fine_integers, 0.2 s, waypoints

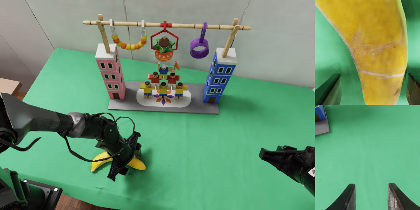R 216 -329 255, 62 -5 -78, -10 -100 -2, 29. L 171 53 18, -10 -32 -94, 97 -24 -2, 57. Camera 10 -66 724, 49 11 -86, 21 -98 0
21641,-32940,25526,29491,-1525,10273,2860,17078,5275,1811,22928,18043,-4152,5734

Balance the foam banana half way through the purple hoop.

21671,-32981,25561,29447,-1458,10388,2864,17417,5153,1811,22662,18021,-3976,5732
